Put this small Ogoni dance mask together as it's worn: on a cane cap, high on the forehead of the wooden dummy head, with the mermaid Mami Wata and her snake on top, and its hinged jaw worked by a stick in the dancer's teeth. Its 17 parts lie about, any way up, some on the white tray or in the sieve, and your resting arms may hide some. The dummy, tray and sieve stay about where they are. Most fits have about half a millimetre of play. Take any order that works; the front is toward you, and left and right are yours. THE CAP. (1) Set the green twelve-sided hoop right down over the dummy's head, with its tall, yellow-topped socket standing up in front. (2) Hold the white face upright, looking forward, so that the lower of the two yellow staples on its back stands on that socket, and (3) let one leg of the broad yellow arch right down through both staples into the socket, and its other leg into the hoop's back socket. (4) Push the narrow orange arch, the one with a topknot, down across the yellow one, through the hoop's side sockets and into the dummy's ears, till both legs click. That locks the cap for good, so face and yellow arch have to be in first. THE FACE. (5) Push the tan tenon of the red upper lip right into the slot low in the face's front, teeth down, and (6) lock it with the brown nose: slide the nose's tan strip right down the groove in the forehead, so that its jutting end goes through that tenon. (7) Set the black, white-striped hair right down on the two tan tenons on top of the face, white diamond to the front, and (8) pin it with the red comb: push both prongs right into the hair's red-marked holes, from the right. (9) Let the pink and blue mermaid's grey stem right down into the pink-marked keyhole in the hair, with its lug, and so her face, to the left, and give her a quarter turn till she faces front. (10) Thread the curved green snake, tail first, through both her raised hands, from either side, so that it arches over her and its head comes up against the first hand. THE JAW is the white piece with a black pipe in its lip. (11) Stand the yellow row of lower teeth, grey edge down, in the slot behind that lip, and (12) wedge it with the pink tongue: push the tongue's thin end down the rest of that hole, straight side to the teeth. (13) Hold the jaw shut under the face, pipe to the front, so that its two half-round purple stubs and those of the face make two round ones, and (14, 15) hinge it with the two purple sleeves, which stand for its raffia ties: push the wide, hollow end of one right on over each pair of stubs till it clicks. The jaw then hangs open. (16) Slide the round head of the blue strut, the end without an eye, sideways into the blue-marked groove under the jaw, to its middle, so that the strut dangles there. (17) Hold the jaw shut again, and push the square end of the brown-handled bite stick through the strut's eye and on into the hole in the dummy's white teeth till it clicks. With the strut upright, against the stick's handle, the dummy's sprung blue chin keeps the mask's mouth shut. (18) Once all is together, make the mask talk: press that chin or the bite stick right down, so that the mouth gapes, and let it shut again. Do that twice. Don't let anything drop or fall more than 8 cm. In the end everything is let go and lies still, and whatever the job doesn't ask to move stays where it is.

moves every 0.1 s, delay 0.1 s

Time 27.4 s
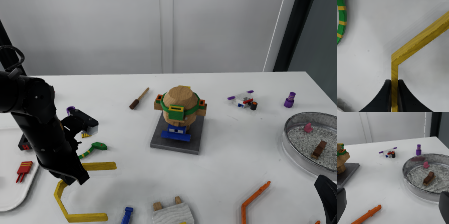C540 R564576295495526596599515501100 L448608319507600505582497443006

L488495493500474500495
L488496493500474500495
L489497493501474500495
L491498495501474500495
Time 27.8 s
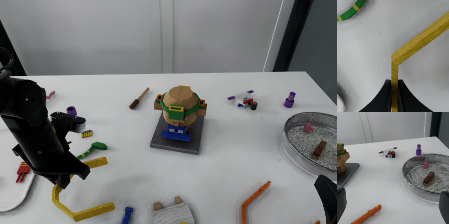C540 R564576295495526596599515501100 L446607317506600505594497465006

L492499495502474500495
L493501498502474500495
L493503499502474500495
L495506500501474500495
